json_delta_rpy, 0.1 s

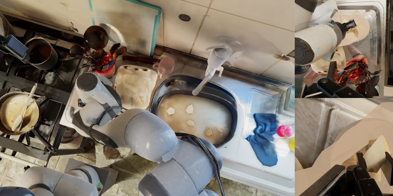R 332 293 229, -7 10 -99, -39 91 12, 25. L 332 434 694, -10 -23 -97, 0 97 -23, 88. Camera 186 -1 1368, 22 7 -97, 30 -95 0

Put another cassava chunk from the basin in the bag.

{"right": {"position": {"x": -0.5, "y": 0.0, "z": 0.0}, "rotation": {"roll": 0.1, "pitch": -0.2, "yaw": 0.1}, "grip": 0.48}}
